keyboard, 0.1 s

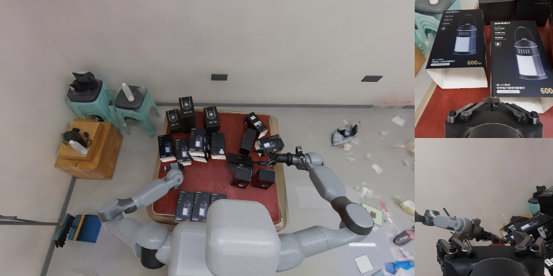R 283 1021 438, -99 12 11, 15 41 90, 89. L -180 1336 517, -10 76 64, 99 -1 16, 1. Camera 1368, 2 88 48, 100 -2 0

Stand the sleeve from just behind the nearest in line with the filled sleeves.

L> d2 s15 x1
